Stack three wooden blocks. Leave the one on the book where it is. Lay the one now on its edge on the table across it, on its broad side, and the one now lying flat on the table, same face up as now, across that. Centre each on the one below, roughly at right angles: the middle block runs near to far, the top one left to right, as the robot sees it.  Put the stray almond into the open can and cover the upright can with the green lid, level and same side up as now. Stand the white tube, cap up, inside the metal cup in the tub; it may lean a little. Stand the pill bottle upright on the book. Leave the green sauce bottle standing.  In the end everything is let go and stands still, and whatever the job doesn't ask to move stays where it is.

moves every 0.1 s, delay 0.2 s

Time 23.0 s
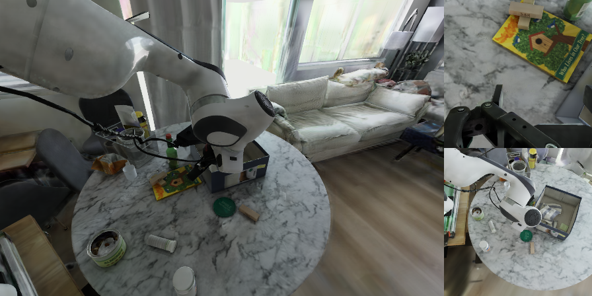C536 R483607363449583525546501589088e421502291

R572525483495489486500
R560539487496489486500
R539563494496489486500
R525581501496489485500
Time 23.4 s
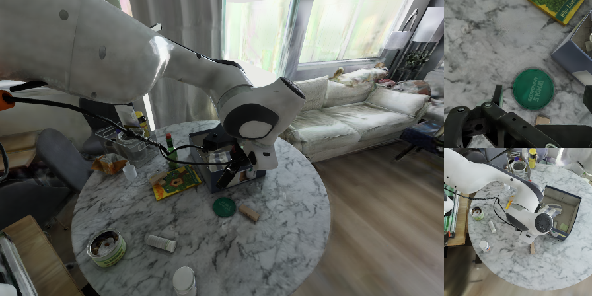C536 R505608354462591514539502592088e427510294

R512585505497490487500
R502582505498490490500
R498566503499492494500
R498551501500494496500
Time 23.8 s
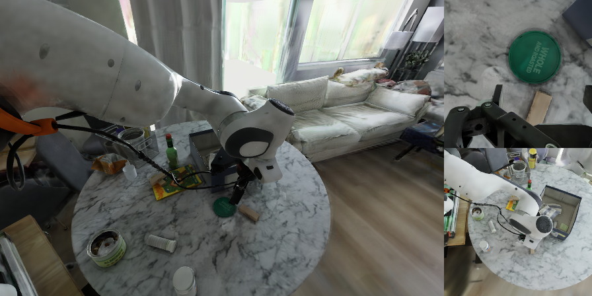C536 R514627352475597506533502594088e430516297

R499536500501496498500
R500528500502497499500
R500523501502497500500
R499520501502497500500
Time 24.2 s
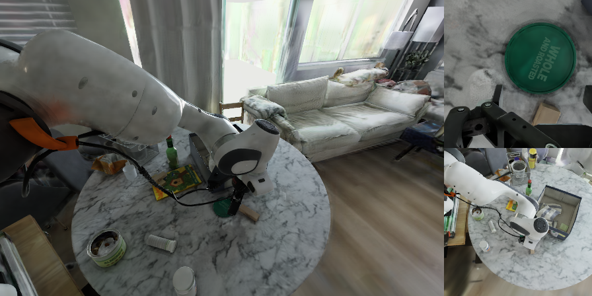C536 R513640353479598504530503595088e432520299

R499518502502496500500
R499517502501496500500
R499515502501497500500
R499514502501497500500
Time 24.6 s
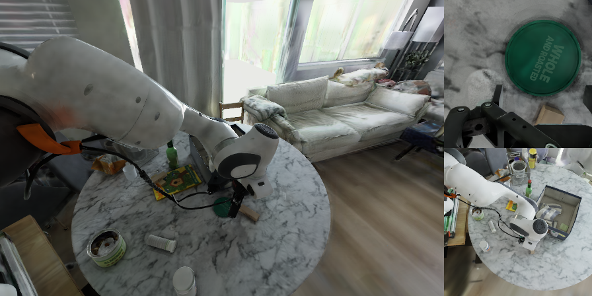C536 R513643352479598504530502595088e433521299

R500513502502497500500
R500513502502497500500
R500513502502497500500
R499512502
R499509502
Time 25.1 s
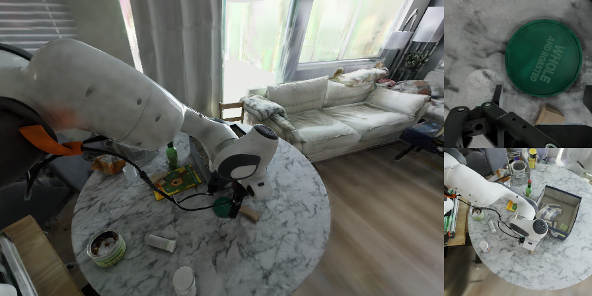C536 R513644353479598504529502596088e433522299

R500504502
hold
R501497501
R501497501
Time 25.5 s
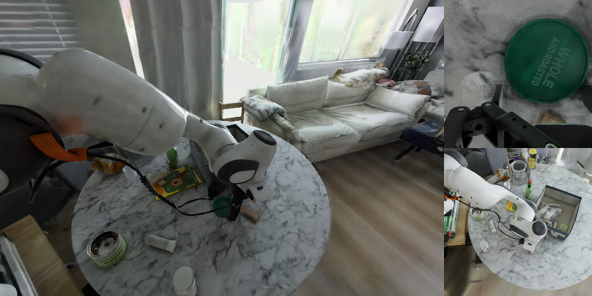C536 R513647353479598504527501596088e434523300

R501497501
R500497501
R499498501
R499498501
R498499501
